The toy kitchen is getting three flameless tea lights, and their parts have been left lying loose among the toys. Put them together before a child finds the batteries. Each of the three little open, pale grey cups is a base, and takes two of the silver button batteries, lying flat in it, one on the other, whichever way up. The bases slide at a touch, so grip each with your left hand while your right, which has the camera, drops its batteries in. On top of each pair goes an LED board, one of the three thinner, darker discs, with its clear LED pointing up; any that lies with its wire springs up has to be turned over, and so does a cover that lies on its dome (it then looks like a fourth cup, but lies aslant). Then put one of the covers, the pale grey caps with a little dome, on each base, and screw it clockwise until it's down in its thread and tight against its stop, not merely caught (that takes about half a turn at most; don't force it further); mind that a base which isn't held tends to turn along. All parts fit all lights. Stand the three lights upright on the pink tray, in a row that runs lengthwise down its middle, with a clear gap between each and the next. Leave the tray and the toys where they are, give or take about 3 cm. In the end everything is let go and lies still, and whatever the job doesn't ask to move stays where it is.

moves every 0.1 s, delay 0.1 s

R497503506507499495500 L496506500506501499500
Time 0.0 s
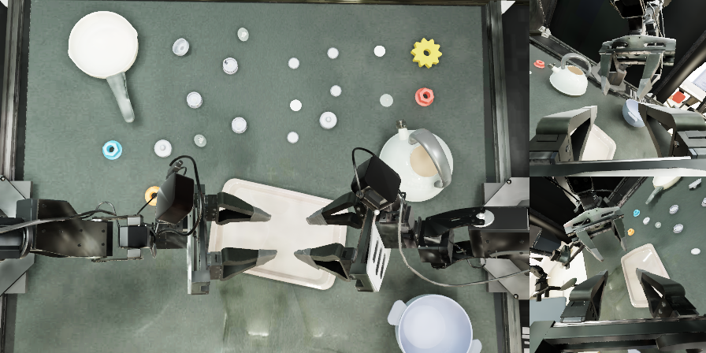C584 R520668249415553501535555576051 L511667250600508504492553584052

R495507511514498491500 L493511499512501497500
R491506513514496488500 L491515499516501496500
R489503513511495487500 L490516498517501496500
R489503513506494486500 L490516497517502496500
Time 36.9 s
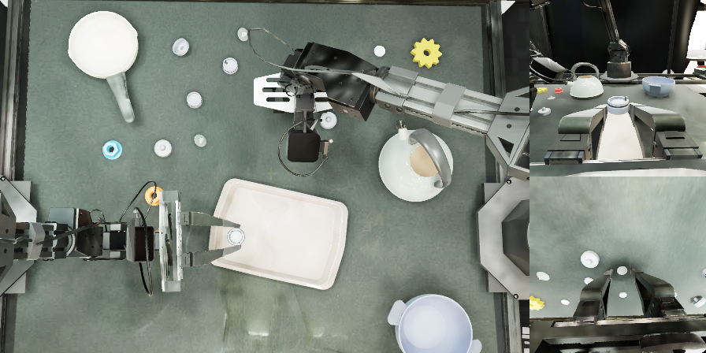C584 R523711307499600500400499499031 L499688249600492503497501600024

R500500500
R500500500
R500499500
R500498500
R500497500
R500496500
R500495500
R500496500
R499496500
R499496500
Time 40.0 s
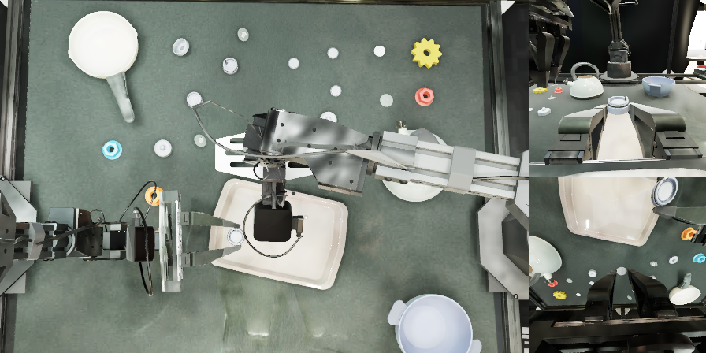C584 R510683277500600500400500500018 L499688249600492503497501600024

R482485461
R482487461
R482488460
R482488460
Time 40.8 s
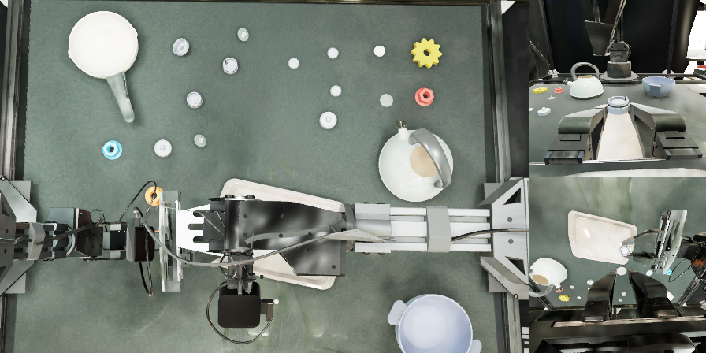C584 R500672254499600500400499499018 L499688249600492503497501600024

R491518483
R493519486
R495518490
R497517494
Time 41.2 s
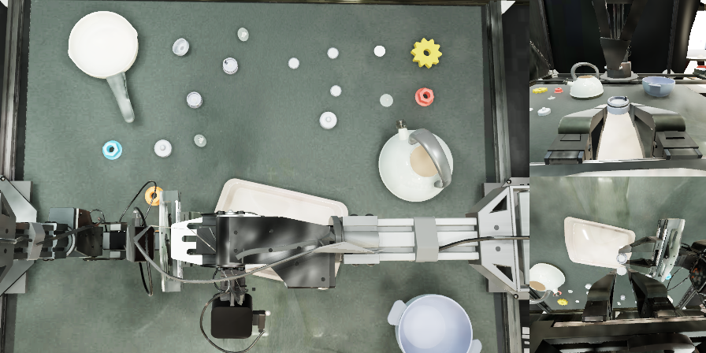C584 R498676251499600500400499499018 L499688249600492503497501600024

R500518495
R501517496
R501517495
R500517494
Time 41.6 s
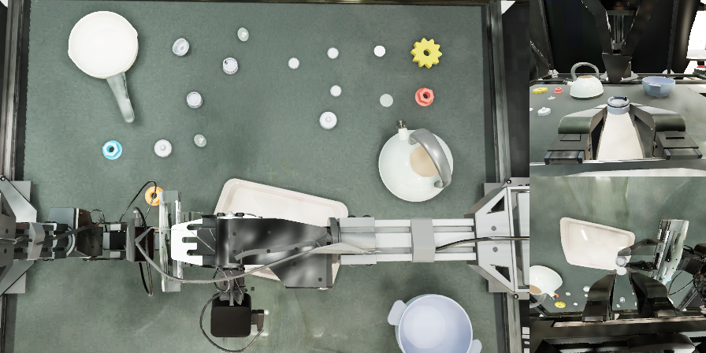C584 R498679251498600500400498499018 L499688249600492503497501600024

R500515495
R501512496
R501509495
R501509496
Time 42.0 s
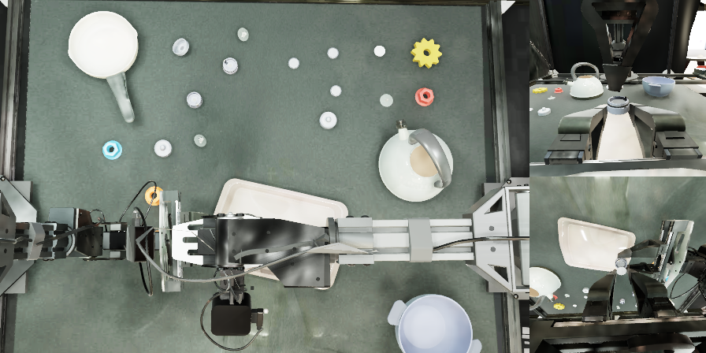C584 R498681251498600500400498499018 L499688249600492503497501600024

R500508496
R501508496
R501507496
R500504496
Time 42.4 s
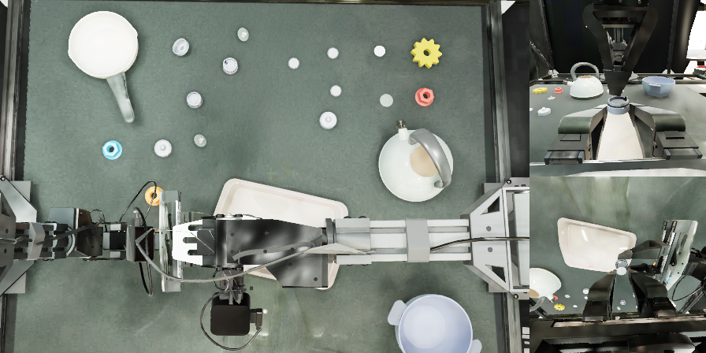C584 R498682250499600500400499500018 L499688249600492503497501600024

R500501497
hold
hold
hold
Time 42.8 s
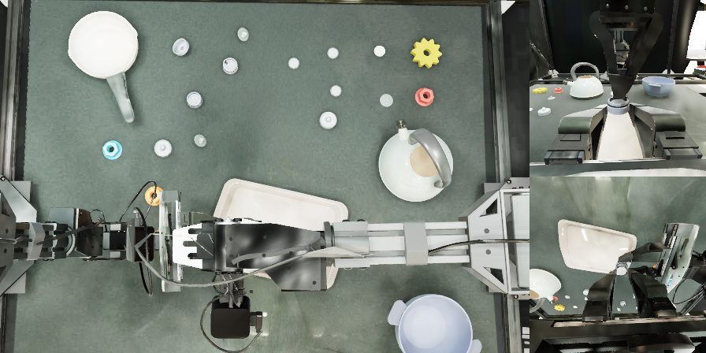C584 R498683249499600500400499499018 L499688249600492503497501600024

R500500501500500500514
R500500500500500500509
R499499500500500500507
hold
hold
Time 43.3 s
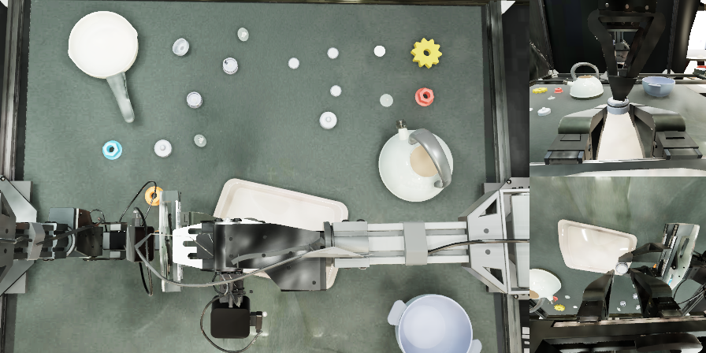C584 R498683249500600500400500499026 L499688249600492503497501600024

R499498500
R499479500
R499461500
R506459506500505501500
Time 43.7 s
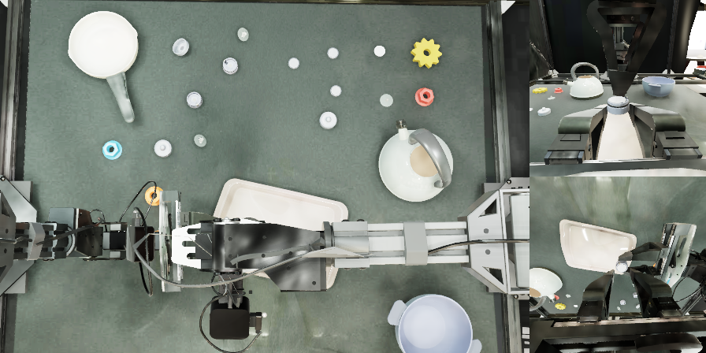C584 R498680249500600500400500499026 L499688249600492503497501600024

R512466511500510501500
R518478517500516502500
R523489524500521502500
R526500529500523501500
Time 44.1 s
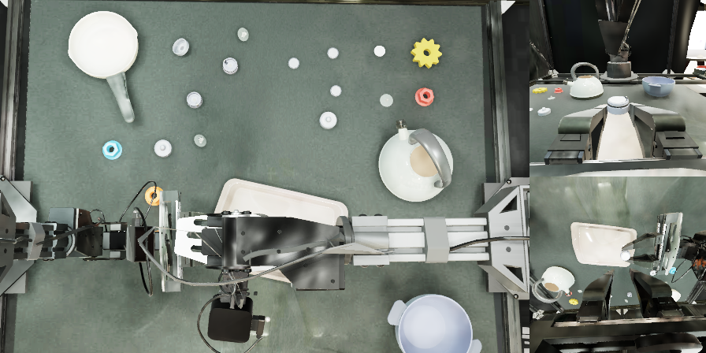C584 R502671252500600500401500513026 L499688249600492503497501600024

R527504529500523501500
R527506527500523500500
R527506526500523501500
R527507527500523501500
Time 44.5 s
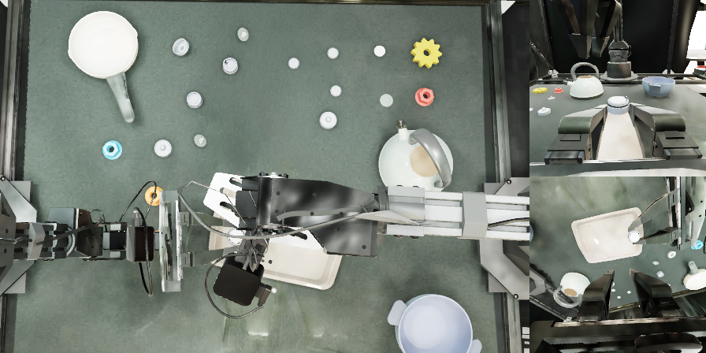C584 R510673260500600501408500540026 L499688249600492503497501600024

R528507527500523501500
R528507527500523500500
R528508526500523500500
R528508526501523500495
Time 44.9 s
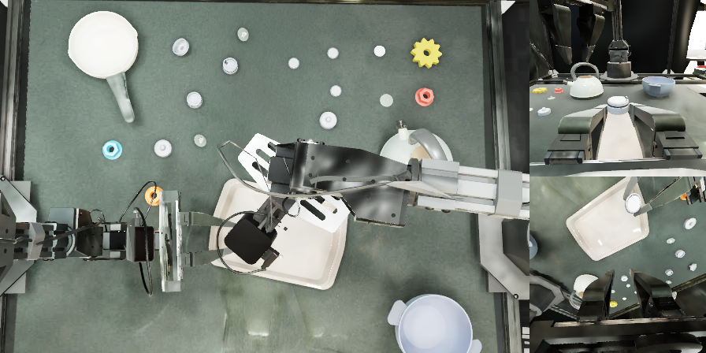C584 R519676268500600501423499564026 L499688249600492503497501600024

R528508526501522500495
R528509526500522500500
R528509527500523500500
R529509527500524500500
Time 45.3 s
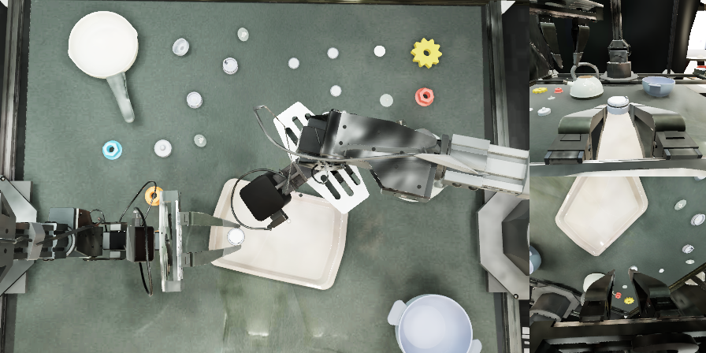C584 R528679276500600501444499583022 L499688249600492503497501600024

R529510526500523500500
R528510525500523500500
R528510525500523500500
R528510525500523500500
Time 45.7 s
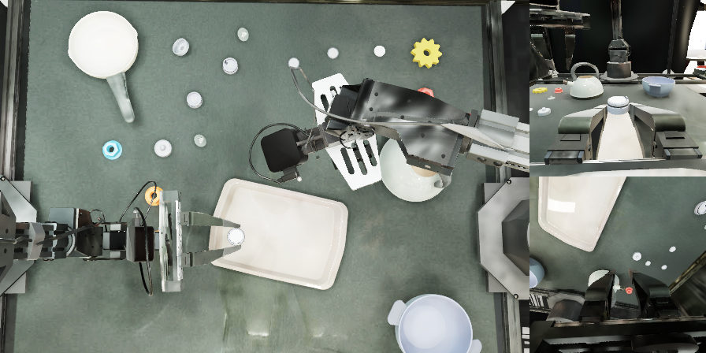C584 R537682285500600501469499595022 L499688249600492503497501600024

R529511525500523500500
R529511525500523500500
R529512524500523500500
R529511524500523500495
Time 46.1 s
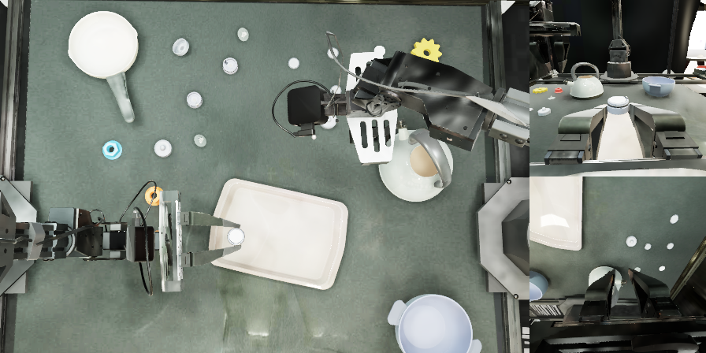C584 R546685293500600501497499600022 L499688249600492503497501600024

R529511524500523500495
R529511525500523500500
R529511524500523500500
R527513522500523499500
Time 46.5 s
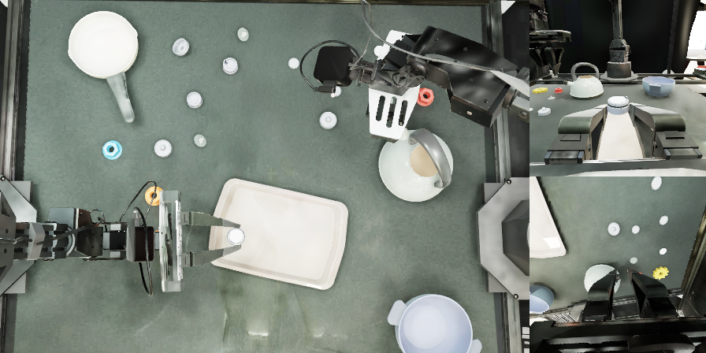C584 R554688301500600501525499597018 L499688249600492503497501600024

R525516520500523499500
R520523515500515499500
R516527511500508499500
R512528506499504499500
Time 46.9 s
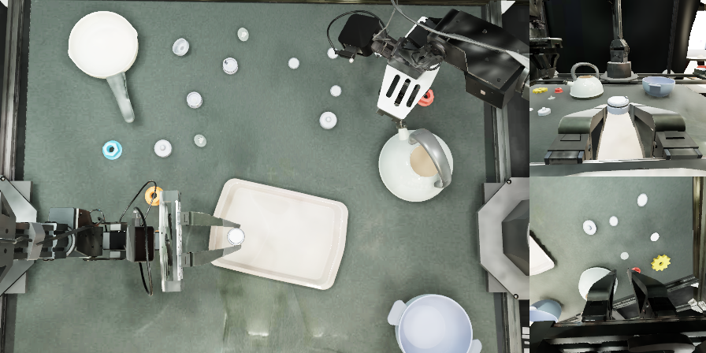C584 R561693307500600502546498589018 L499688249600492503497501600024

R509520503499502499500
R507518501
R506518500
R506518499
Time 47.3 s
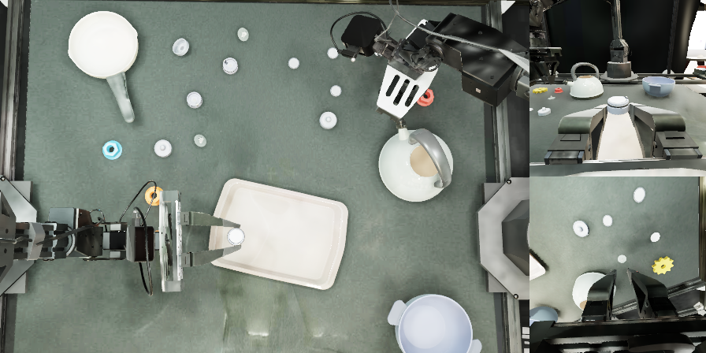C584 R562698309499600502548498588018 L499688249600492503497501600024

R506517499
R506516499
R506515500
R506515499
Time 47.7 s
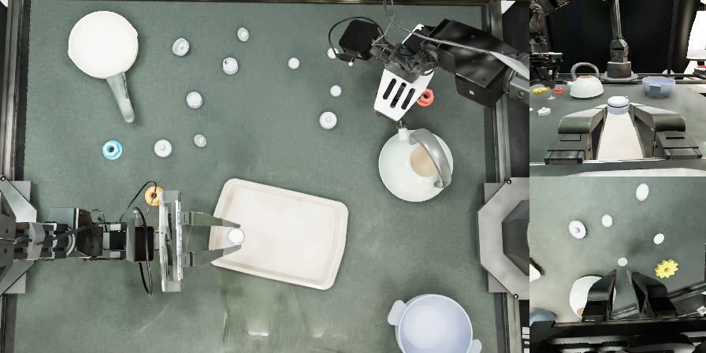C584 R562702309499600502548498588018 L499688249600492503497501600024

R506514499
R506511499
R507509499
R507507499
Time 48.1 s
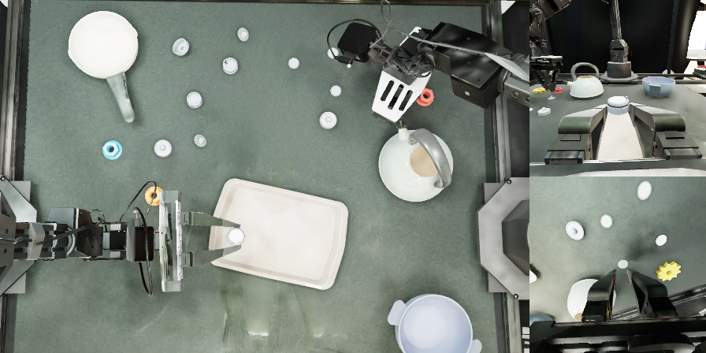C584 R562704309499600502548499588018 L499688249600492503497501600024

R506506498
R507507499
R506506499
R505505500
R503502500
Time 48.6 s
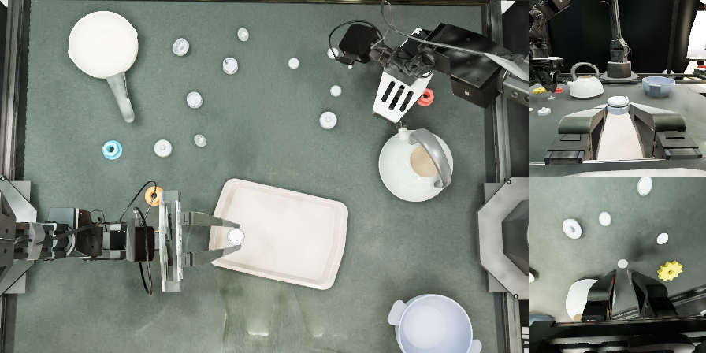C584 R563705309500600501549499587018 L499688249600492503497501600024

R502502500
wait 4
R499502501
R499505502
R500506502
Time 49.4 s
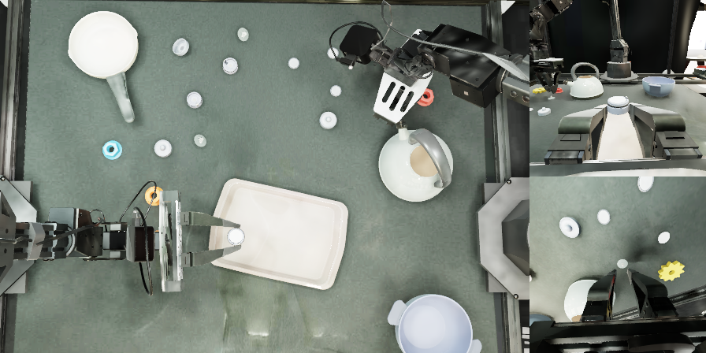C584 R563707309500600501549499587018 L499688249600492503497501600024

R500506503
R500507502
R499505501
R500506500
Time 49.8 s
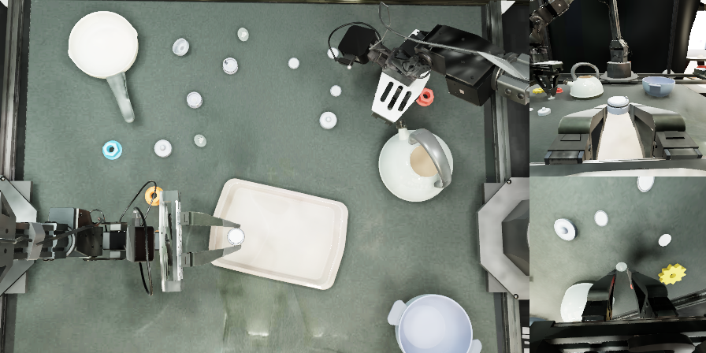C584 R563709309500600501549499587018 L499688249600492503497501600024

R500508500
R500507500
R500506500
R500507500
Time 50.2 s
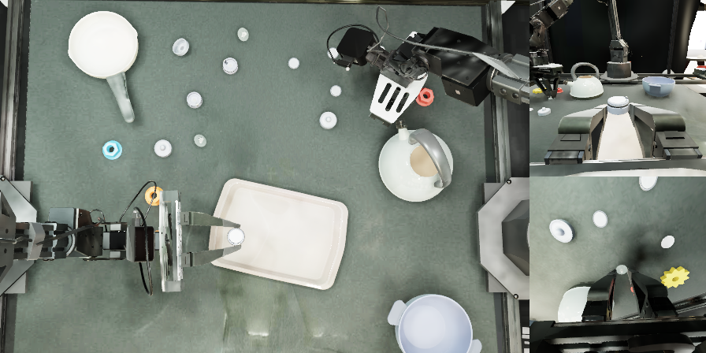C584 R563711309500600501549499587018 L499688249600492503497501600024

R500506500
R500500500
R500500500
R501500499
R500499500
hold
R500497500
R499496501
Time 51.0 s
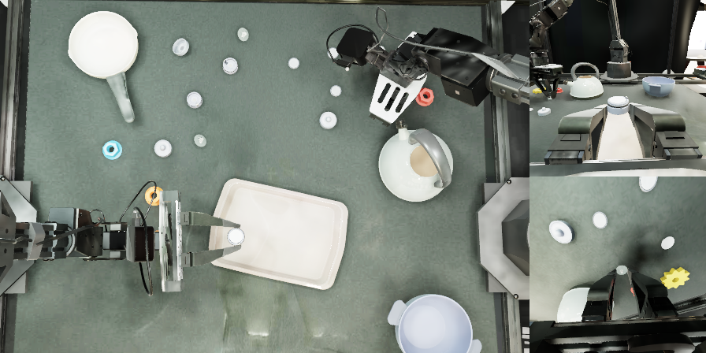C584 R563711310500600502549499587018 L499688249600492503497501600024

R499496501
R498496501
R497496502
R497496502
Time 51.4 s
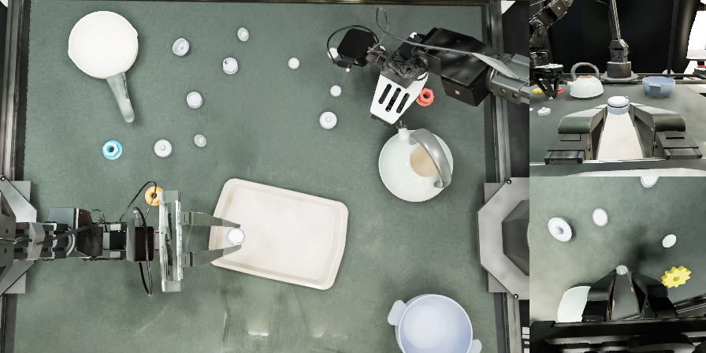C584 R563711309501600500549499587018 L499688249600492503497501600024

R497496502
R497496503501500501482
R497497502501500501482
R498498502501500501493
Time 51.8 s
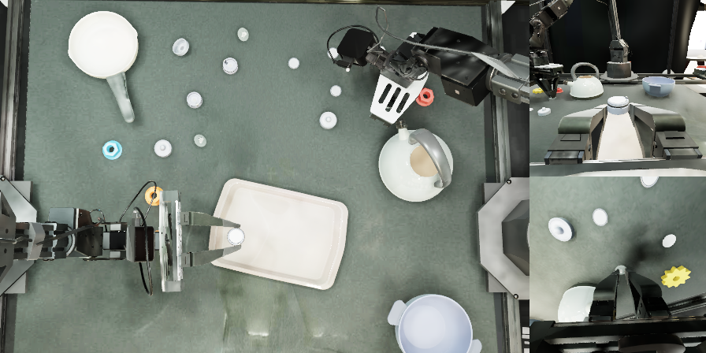C584 R563711309501600500549499587005 L499688249600492503497501600024

R498498502
R498498501
R498498501
R497479499
R496461497
R490460491500492500497
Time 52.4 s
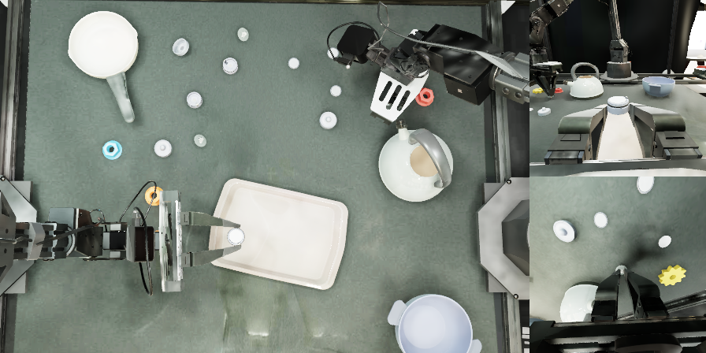C584 R563707310500600501549499587003 L499688249600492503497501600024

R484470484500484500497
R477480477500478500497
R475485474500477500497
R473487473500477500497
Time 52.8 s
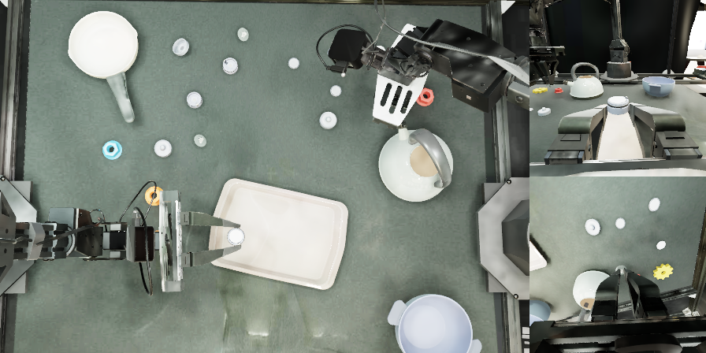C584 R558696305500600502532498595003 L499688249600492503497501600024

R473487474499477500497
R473488474499476500497
R474489474499477499497
R474490473500477499497
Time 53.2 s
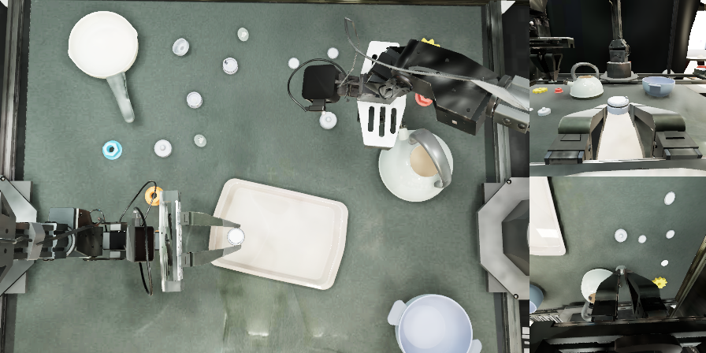C584 R548691297499600502504498600003 L499688249600492503497501600024

R475492473499476499497
R474492473499476499497
R474492473499477499497
R474491473499477499497
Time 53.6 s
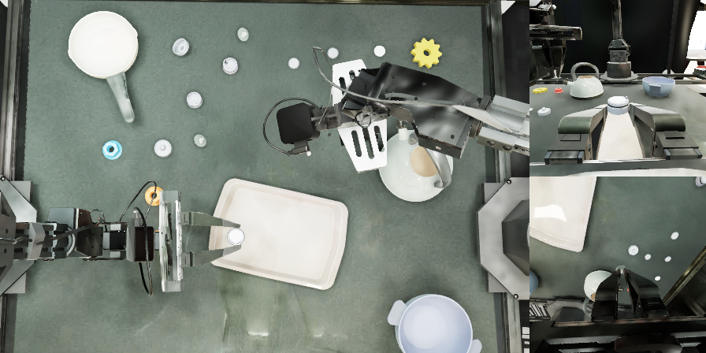C584 R540687289498600502476498597003 L499688249600492503497501600024

R474492472499477499497
R474492472499477499497
R474491473499477499497
R474492472499477498497
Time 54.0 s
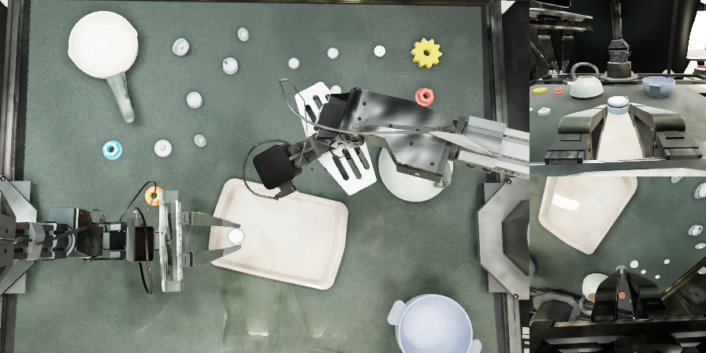C584 R530682281498600501450498586003 L499688249600492503497501600024

R474491472499477498497
R474492472499477499497
R474491472499476499497
R474491473500476499497
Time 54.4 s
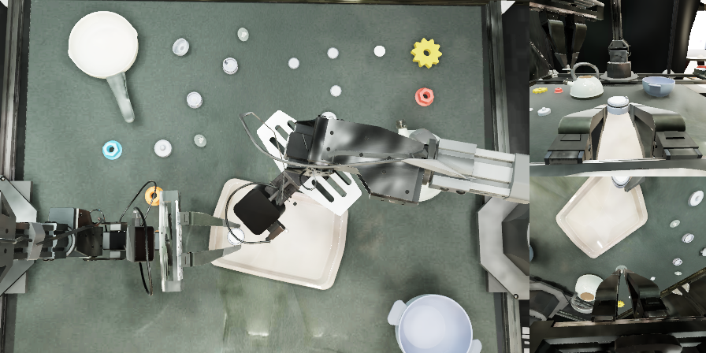C584 R521678273498600501427498569003 L499688249600492503497501600024

R474491472499477499497
R474491472499477499497
R475491472499477499497
R475490472500477499497
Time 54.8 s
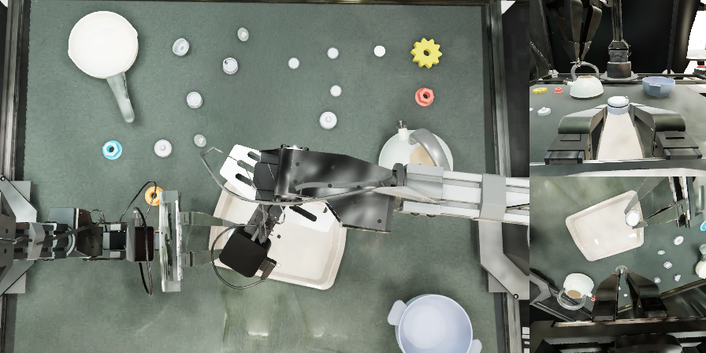C584 R512674265498600500411498545003 L499688249600492503497501600024

R475491471500477499497
R475491471500476499497
R475492472499476499497
R479500475499480499497
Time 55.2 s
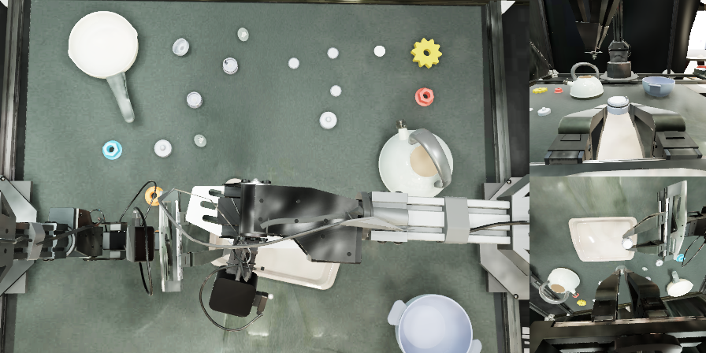C584 R503670256498600500402498518003 L499688249600492503497501600024

R482508477499483499497
R489516485500489499497
R496520491500495499497
R500519494
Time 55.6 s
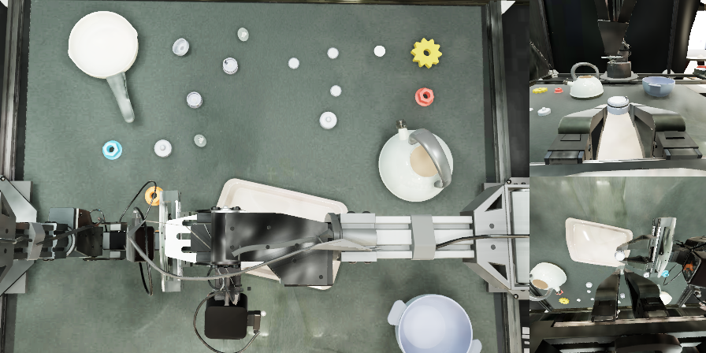C584 R497672251498600500400498501003 L499688249600492503497501600024

R501519496
R503517496
R503515496
R504512495
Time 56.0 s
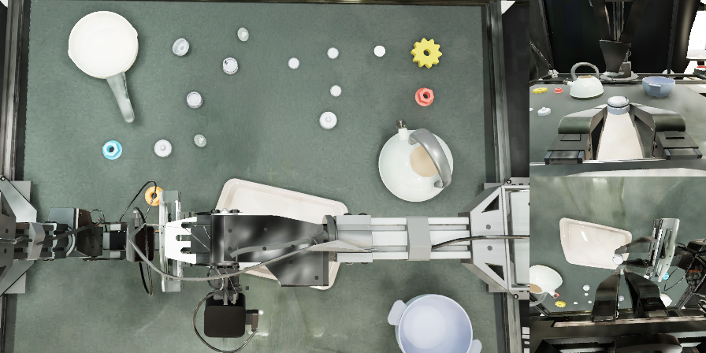C584 R496676251497600500400497500003 L499688249600492503497501600024

R504508496
R504507495
R504506496
R503506496
R503506496
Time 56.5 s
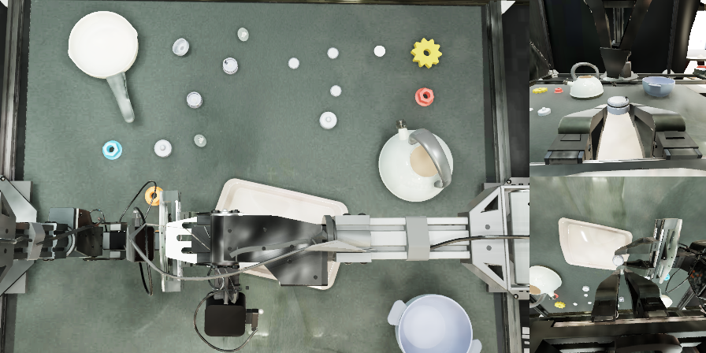C584 R496677251498600500400498500003 L499688249600492503497501600024

R503504497
R502503497
R501505498
R500507499
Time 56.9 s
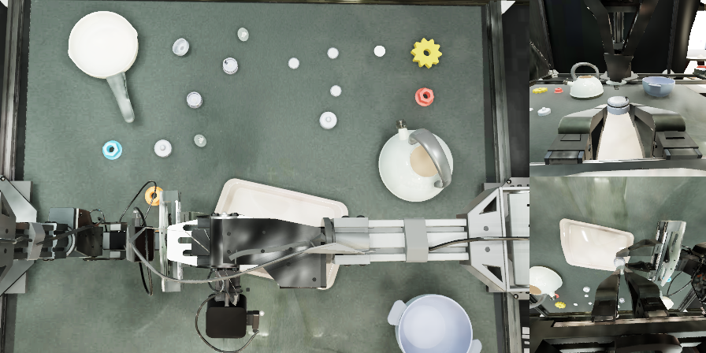C584 R497679250499600500400499500003 L499688249600492503497501600024

R500508500
R500506500
R500504500
hold
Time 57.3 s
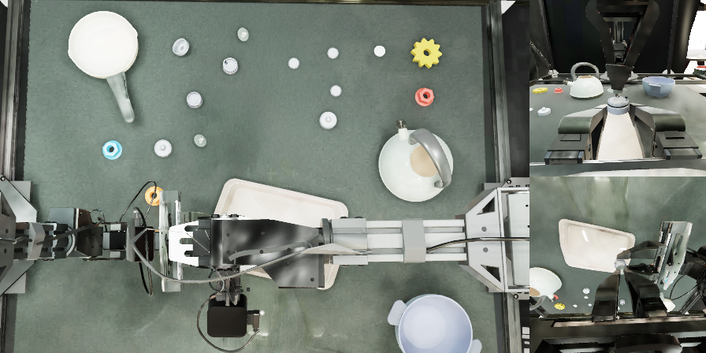C584 R497681250500600500400500499003 L499688249600492503497501600024

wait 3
R500501500
R500502500
R500502500
R501501500
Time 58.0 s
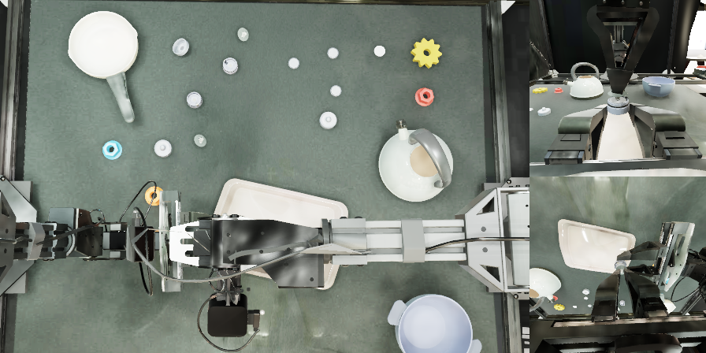C584 R497682250500600500400500499003 L499688249600492503497501600024

hold
hold
R499497500
R499497500
